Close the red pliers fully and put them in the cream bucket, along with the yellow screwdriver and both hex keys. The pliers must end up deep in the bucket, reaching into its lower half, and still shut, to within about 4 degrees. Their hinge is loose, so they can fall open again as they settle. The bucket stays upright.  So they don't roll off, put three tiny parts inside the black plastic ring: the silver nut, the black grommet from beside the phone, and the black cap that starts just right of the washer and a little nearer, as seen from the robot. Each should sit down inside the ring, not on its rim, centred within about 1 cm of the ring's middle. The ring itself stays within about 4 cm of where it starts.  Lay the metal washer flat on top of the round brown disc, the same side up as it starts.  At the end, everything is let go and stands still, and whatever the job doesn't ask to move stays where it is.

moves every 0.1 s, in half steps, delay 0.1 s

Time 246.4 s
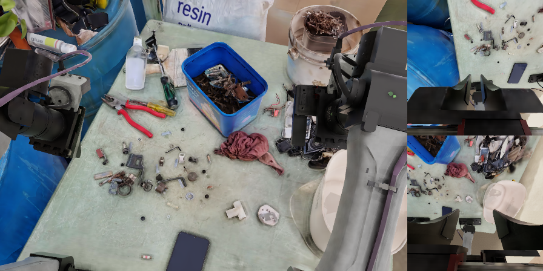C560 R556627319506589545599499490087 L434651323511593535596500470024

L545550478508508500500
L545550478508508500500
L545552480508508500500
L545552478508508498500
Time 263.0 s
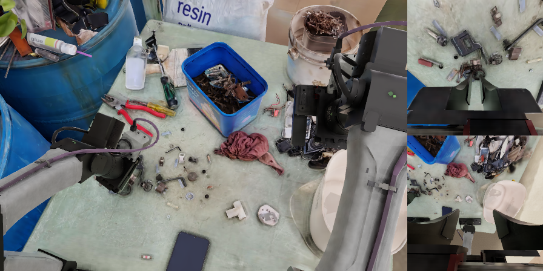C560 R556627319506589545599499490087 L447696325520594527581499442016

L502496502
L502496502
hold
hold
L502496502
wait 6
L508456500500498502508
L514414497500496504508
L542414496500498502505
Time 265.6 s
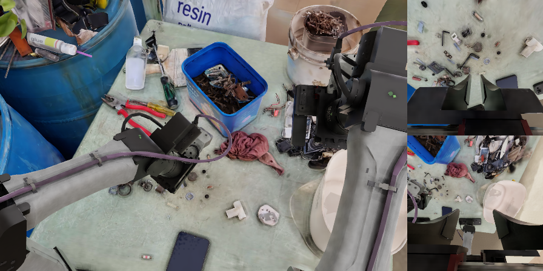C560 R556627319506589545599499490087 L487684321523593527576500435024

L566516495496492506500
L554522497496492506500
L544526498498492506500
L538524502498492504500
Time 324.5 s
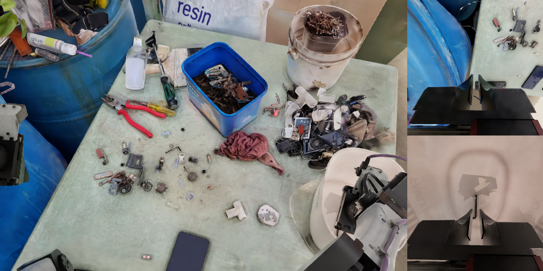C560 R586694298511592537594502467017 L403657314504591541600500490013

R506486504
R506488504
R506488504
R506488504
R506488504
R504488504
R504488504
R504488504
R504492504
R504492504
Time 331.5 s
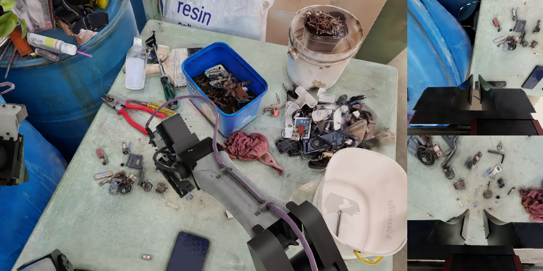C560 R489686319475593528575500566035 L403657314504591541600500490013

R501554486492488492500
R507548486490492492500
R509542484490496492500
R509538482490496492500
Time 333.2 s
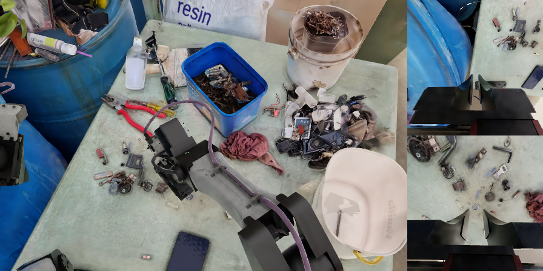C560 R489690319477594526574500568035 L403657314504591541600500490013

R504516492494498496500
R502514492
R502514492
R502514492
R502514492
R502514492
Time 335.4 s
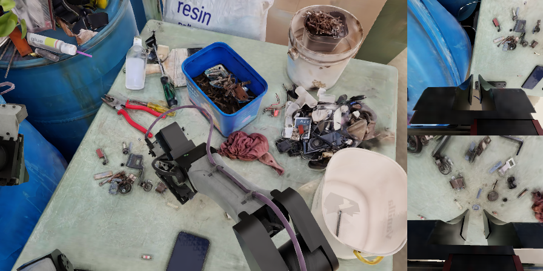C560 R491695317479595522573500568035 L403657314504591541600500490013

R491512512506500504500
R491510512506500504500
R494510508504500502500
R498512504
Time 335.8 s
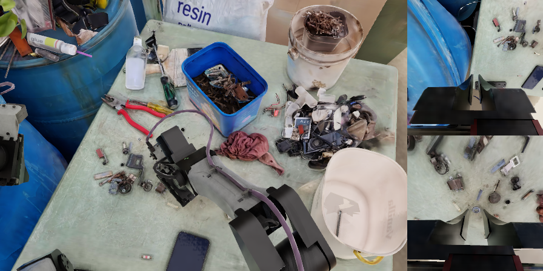C560 R490697317478595523573500568035 L403657314504591541600500490013

R498510504
R498508504
R498508504
R498508504
R498508504
R498508504
R498508504
R498508504
R498508504
R498508504
R498508504
R498508504
R498508504
R498508504
R498508504
R498508504
R498508504
R498508504
R498508504
R498508506502500500494
R496508506502500500494
R496508506500500502488
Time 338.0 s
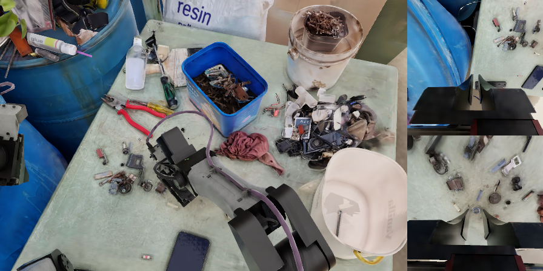C560 R490698317478595524573499569030 L403657314504591541600500490013

R496508504500502502488
R496508502500502502488
R496508500498502502489
R496508500498502502489
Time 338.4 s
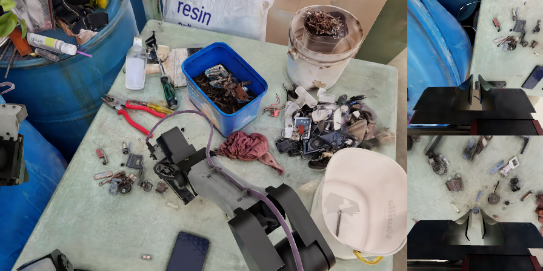C560 R491698317479595524573499569020 L403657314504591541600500490013

R496508500498502502494
R496508500498502502494
R496508500498502502494
R496508500498500502504
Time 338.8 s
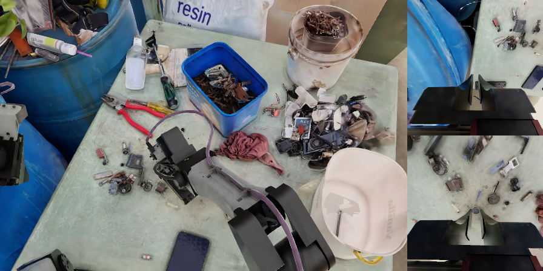C560 R490698317479595524573499569020 L403657314504591541600500490013

R496506500
R496506500
R496506500
R496506500
R498472500
R498438498
R503414514498504500500
R510394535500506500500
R518424549502512502500
R526460549500514500500
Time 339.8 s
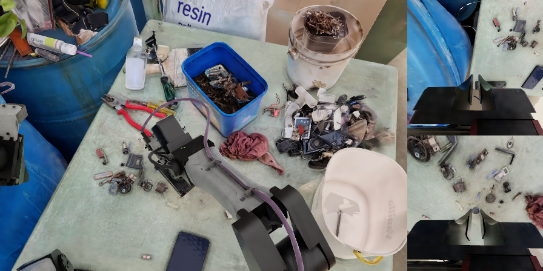C560 R488687323476594526573500568020 L403657314504591541600500490013

R532494540498516496500
R524504533496514496500
R519502529500512498500
R517496529504514498500
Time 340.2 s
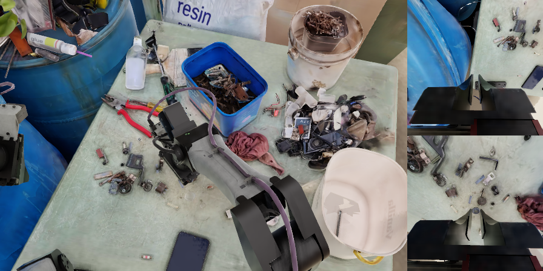C560 R491690326479595523577501564020 L403657314504591541600500490013

R515494527504514500500
R513496529506514500500
R515498531508516500500
R512496533508516500500
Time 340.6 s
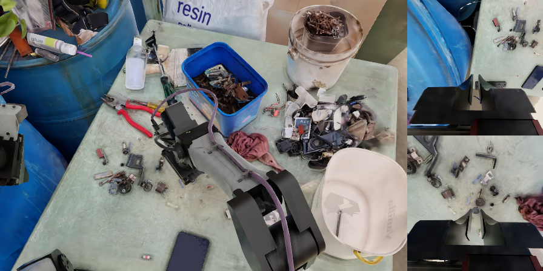C560 R492692327480595522578502562020 L403657314504591541600500490013

R509490526508510500500
R507488518506504500500
R507486516506504500500
R509484518506504500500
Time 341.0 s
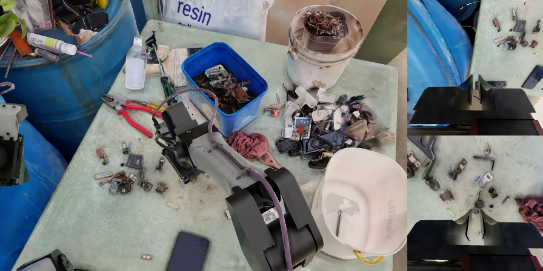C560 R492693328480595523579502561020 L403657314504591541600500490013

R509484518506504500500
R509484518506504500500
R507484518506504500500
R507484518506504500500
R507484518506504500500
R507484518506504500500
R507484518506504500500
R507484516506504500500
R505486516506504500500
R504488510506502498500
R502488508
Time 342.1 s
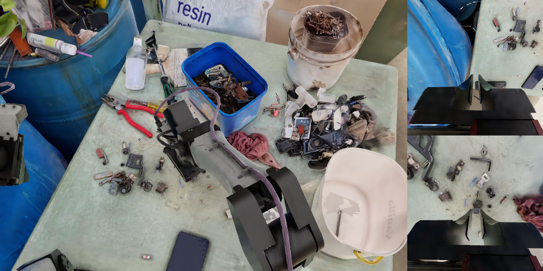C560 R492692329480595524580502560020 L403657314504591541600500490013

R502488508
R502488508
R502488508
R502488508
R502488508
R500490506
R500492504
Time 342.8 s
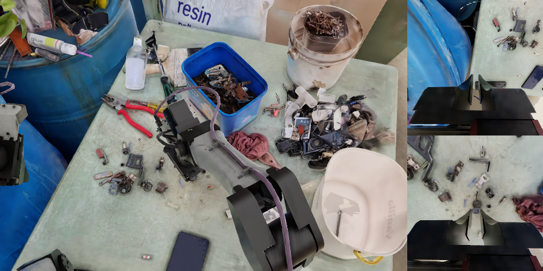C560 R492692329481595525580501560020 L403657314504591541600500490013

R500492502
R498492502
R498492502
R498492502
R498494502
R498494500
R498494500
R498494500
R498494500
R498494500
R500502502
R500510504
R500514506
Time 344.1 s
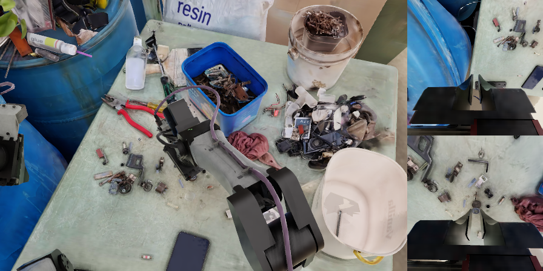C560 R492692330481595525580500560020 L403657314504591541600500490013

R500520506
R502526504
R504534502
R506538500
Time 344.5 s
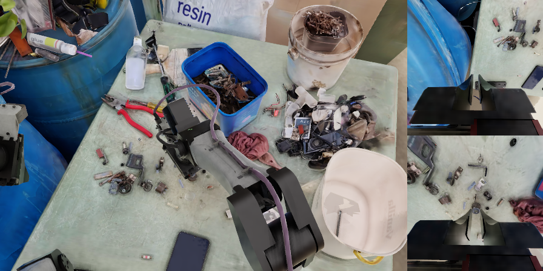C560 R491691332479594528580500560020 L403657314504591541600500490013

R508538494494500498500
R510540490492500498500
R513540489490500496500
R513540487490500496500
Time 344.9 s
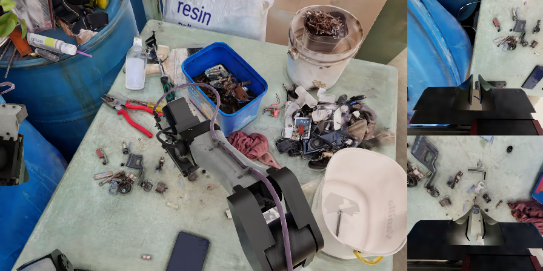C560 R491691333479593530580499560020 L403657314504591541600500490013

R513540487490500496500
R511538486490500496500
R511538486490500496500
R511538486490500496500
R511538486490500496500
R511538486490500496500
R511534486490500496500
R508520490494500498500
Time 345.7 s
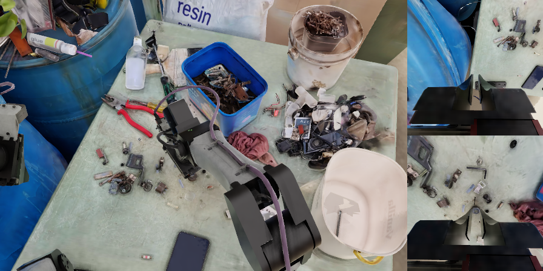C560 R492695332481594526580500559020 L403657314504591541600500490013

R502506496
hold
hold
R500502498500498500514
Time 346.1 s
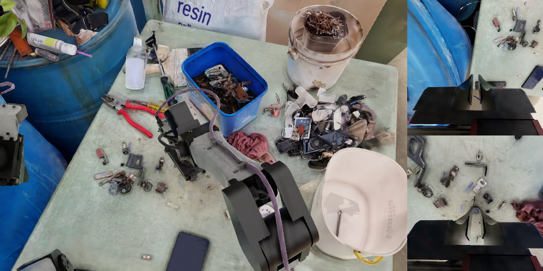C560 R492696332481595526581500559020 L403657314504591541600500490013

R500502498500498500507
hold
hold
hold
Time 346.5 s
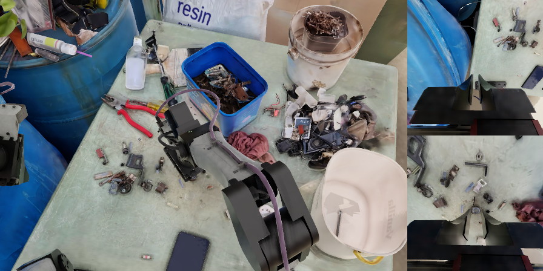C560 R492696331481595526580500559027 L403657314504591541600500490013

hold
R492454498
R484412497498502500500
R474408499498486500500
R468420498500468502500
R467452482496454500500
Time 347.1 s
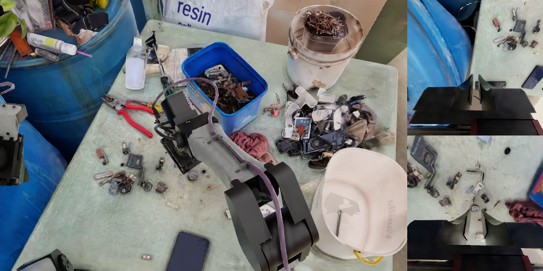C560 R490687336479594528577498564027 L403657314504591541600500490013

R461470472492444500500
R449478476492440500500
R443488481492438502500
R443496481490436502500
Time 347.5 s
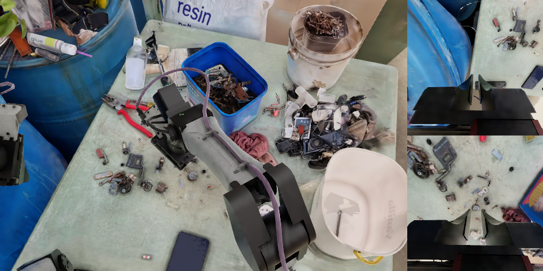C560 R485684335474594523560498580027 L403657314504591541600500490013

R445498479490436502500
R447496479492436502500
R447494479492438502500
R449500478492438502500
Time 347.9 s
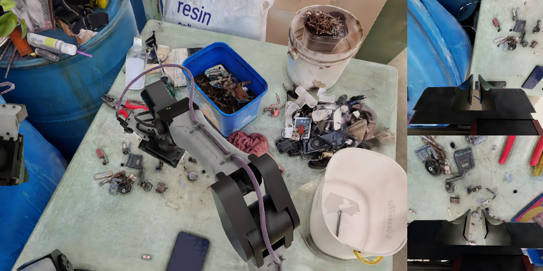C560 R478685336469594514535498594027 L403657314504591541600500490013

R453504476492438500500
R459512474490440500500
R463514472490442500500
R471510473490456502500
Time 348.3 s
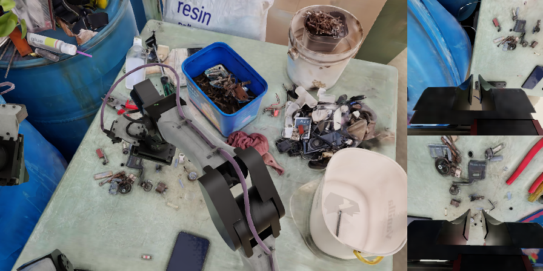C560 R472688337467594505508498600027 L403657314504591541600500490013

R477508471490462502500
R477506473490466502500
R477508475492466502500
R477510473490468500500
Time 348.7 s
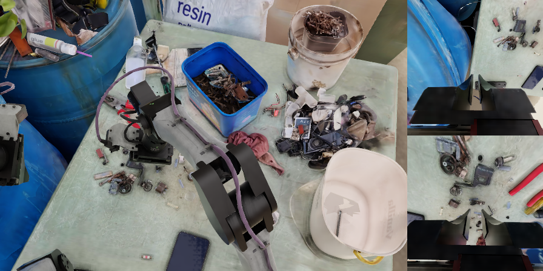C560 R471690337466594500492497600027 L403657314504591541600500490013

R481506471490474500500
R487500477492486500500
R493494482492496500500
R495492482492498500500
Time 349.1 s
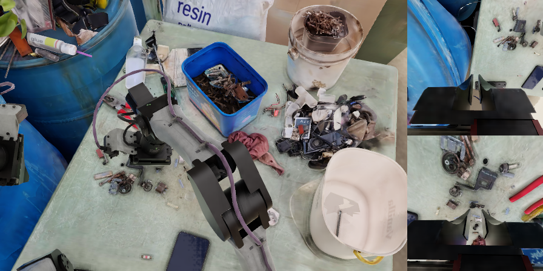C560 R470692337467594498485497599027 L403657314504591541600500490013

R495492482492498500500
R495492482492498500500
R495492482492498500500
R495492482492498500500
R495492484492498500500
R493496486494498500500
R495500486
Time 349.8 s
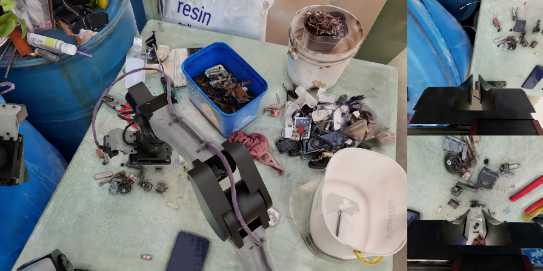C560 R470690336467594497485498599027 L403657314504591541600500490013

R495504488
R497504488
R496504490
R496504490
R496504490
R496504490
R496504490
R496504490
R496504490
R496502492
R496504492
R496504492
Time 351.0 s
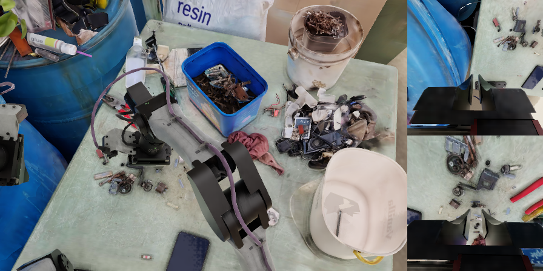C560 R469690335467594495484499599027 L403657314504591541600500490013

R496504494
R496504494
R498502494
R496502494
R496504494
R496502494
R496502494
R496502494
R496504494
R496514494
R494522496498500502500
R496530496
R496534498
R494536500500500504500
R492530504
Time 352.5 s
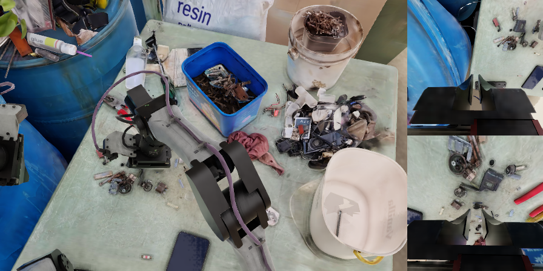C560 R470693334468594493484502599027 L403657314504591541600500490013

R496526502502502502500
R502524502
R504522500502500500500
R502520502
